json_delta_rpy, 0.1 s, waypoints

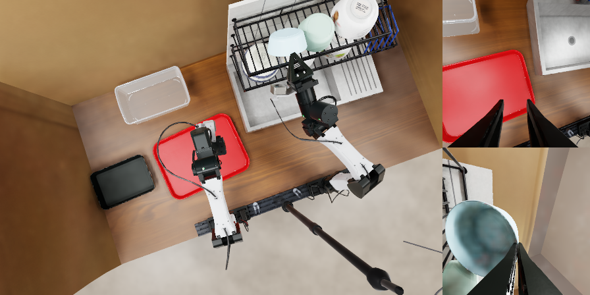R 483 -112 533, 87 12 48, -48 5 87, 3. L 353 187 263, 36 -26 -90, -20 -96 20, 31. Camera 267 185 1306, 5 -1 -100, -34 -94 -1

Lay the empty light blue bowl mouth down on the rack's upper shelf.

{"right": {"position": {"x": 20.2, "y": 5.1, "z": -14.3}, "rotation": {"roll": 0.0, "pitch": -0.4, "yaw": 2.4}, "grip": 0.01}, "left": {"position": {"x": -0.8, "y": 0.0, "z": -0.1}, "rotation": {"roll": 0.6, "pitch": 0.0, "yaw": 0.0}, "grip": 0.34}}
